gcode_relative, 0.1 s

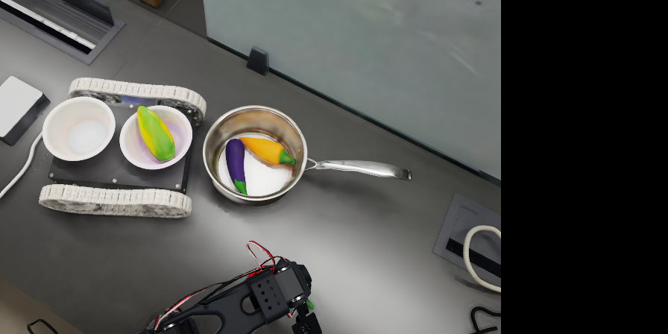R 176 -110 15, 8 -3 -100, 100 -5 8, 26. Camera 99 -63 667, 32 15 -93, 50 -87 3

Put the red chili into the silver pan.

G91 G1 X0.6 Y-0.1 Z-0.5 A0.1 B0.1 C0.0 S0.0
